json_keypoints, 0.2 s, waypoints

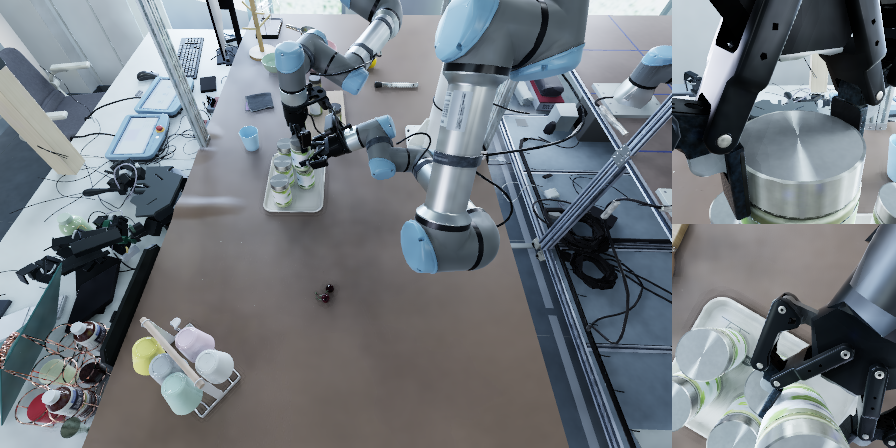R 525 246 234, 0 0 -100, -51 86 0, 66. L 523 246 178, 91 1 -42, 1 -100 0, 66. Camera 363 1110 1018, 3 -57 -82, -100 -4 -1
{"right": {"points": [525.0, 246.6, 353.8, 547.1, 209.2, 234.0, 503.7, 283.2, 233.6]}, "left": {"points": [414.1, 245.0, 228.5, 523.2, 203.1, 177.7, 522.6, 289.0, 178.1]}}

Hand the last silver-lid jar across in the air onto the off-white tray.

{"right": {"points": [525.1, 246.4, 353.8, 550.8, 203.0, 233.9, 500.0, 289.4, 233.6]}, "left": {"points": [414.1, 245.1, 228.6, 523.0, 222.9, 177.8, 522.7, 269.2, 178.0]}}
